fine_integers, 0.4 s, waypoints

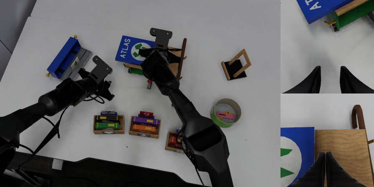R 535 -21 143, 66 -4 -75, -6 -100 1, 0. L 390 158 125, 58 -19 -79, -49 -86 -15, 24. Camera 30 -37 944, 38 7 -92, 19 -98 0
53496,-2107,14276,29107,-781,11039,0,38985,15770,12501,28312,-8360,10122,2409

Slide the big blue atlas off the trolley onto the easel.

53488,-2118,14270,29098,-794,11011,15,40297,16969,13107,26162,-4185,12683,2446
